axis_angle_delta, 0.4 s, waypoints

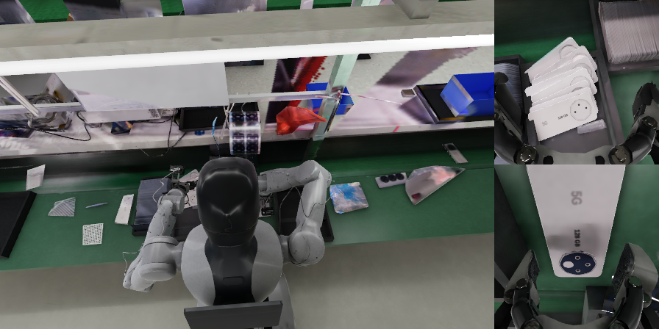R 385 -159 33, 1 0 -100, 1 100 0, 88. L 458 246 230, 81 -11 -57, -13 -99 0, 120. Camera -179 -50 1368, 53 -2 -85, -7 -100 -2

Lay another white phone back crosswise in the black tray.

right position: -0.1 -0.1 -1.7; rotation: -0.55 0.72 0.42 0.2; gripper: 8.6
